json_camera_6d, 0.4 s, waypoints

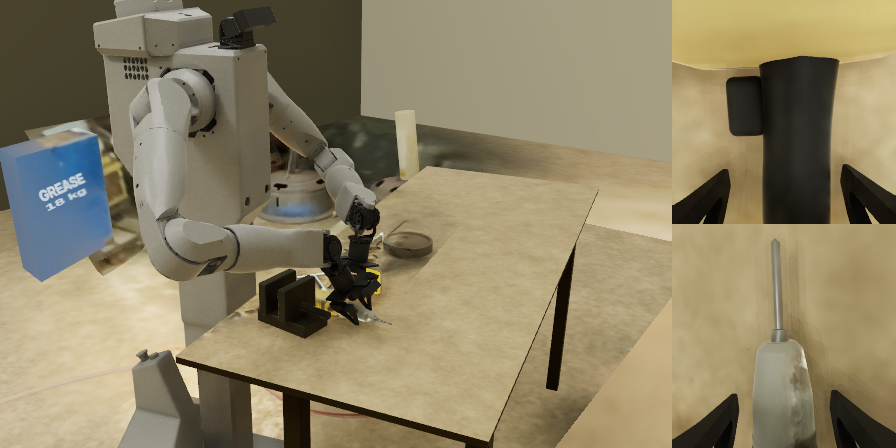R 66 231 1835, 45 82 36, -60 58 -56, 56. L 44 188 1961, -16 98 14, -77 -21 60, 67. Camera 873, 0 -94 -34
{"right": {"position": [0.066, 0.231, 1.835], "rotation": [0.661, -0.036, -0.750, -0.599, 0.577, -0.555], "gripper": 0.056}, "left": {"position": [0.044, 0.188, 1.961], "rotation": [-0.620, 0.016, -0.784, -0.769, -0.210, 0.604], "gripper": 0.067}}

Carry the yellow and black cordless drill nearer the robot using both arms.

{"right": {"position": [0.046, 0.176, 1.816], "rotation": [0.650, -0.019, -0.759, -0.578, 0.637, -0.511], "gripper": 0.057}, "left": {"position": [0.044, 0.126, 1.948], "rotation": [-0.620, 0.006, -0.785, -0.764, -0.235, 0.601], "gripper": 0.068}}
